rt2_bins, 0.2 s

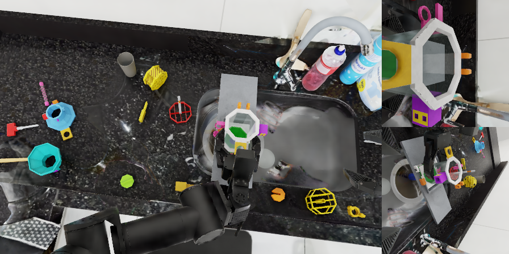R 360 -310 211, 41 71 -57, 87 -49 1, 102. L 424 -62 62, 91 -1 -42, -1 -100 0, 78. Camera 160 48 884, 31 4 -95, 12 -99 0

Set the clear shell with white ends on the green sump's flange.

0 128 128 128 128 128 128 0 132 128 128 128 128 128 103
